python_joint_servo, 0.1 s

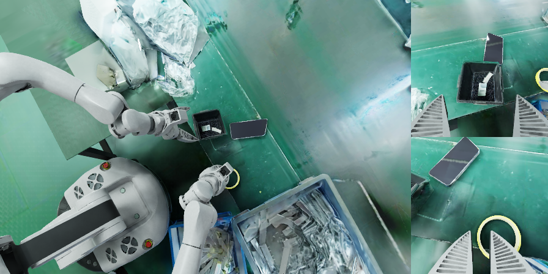R joints 29 -35 -94 -78 125 -41 -46, 657 -117 40, 40 6 -92, 17 -98 1, 32. L joints -43 49 105 -105 -127 29 47, 640 104 135, 54 -14 -83, -26 -97 -1, 119. Camera 570 -110 1247, 8 13 -99, 86 -51 1
right.servo_j([0.507, -0.611, -1.648, -1.356, 2.187, -0.721, -0.804])
right.gripper.move(0.032)
left.servo_j([-0.749, 0.853, 1.833, -1.834, -2.210, 0.510, 0.825])
left.gripper.move(0.119)

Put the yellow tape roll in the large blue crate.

right.servo_j([0.503, -0.605, -1.650, -1.345, 2.183, -0.715, -0.796])
right.gripper.move(0.033)
left.gripper.move(0.120)
